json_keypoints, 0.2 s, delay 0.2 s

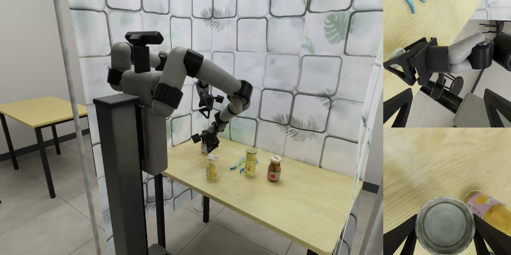R 407 -2 92, 16 39 -91, 41 81 42, 59. L 446 20 283, -46 -63 -63, -37 -51 78, 79. Camera -630 -764 681, 72 61 -34, 65 -76 0
{"right": {"points": [387.8, -47.9, 201.5, 390.8, -33.5, 76.1, 422.7, 30.4, 108.9]}, "left": {"points": [501.1, 96.0, 358.1, 428.2, -5.3, 321.8, 464.7, 45.1, 244.2]}}

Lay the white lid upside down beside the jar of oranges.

{"right": {"points": [412.2, -46.0, 181.6, 391.4, -15.2, 65.9, 414.4, 14.0, 75.9]}, "left": {"points": [501.1, 95.9, 358.1, 427.9, -5.7, 322.4, 465.1, 45.6, 243.6]}}
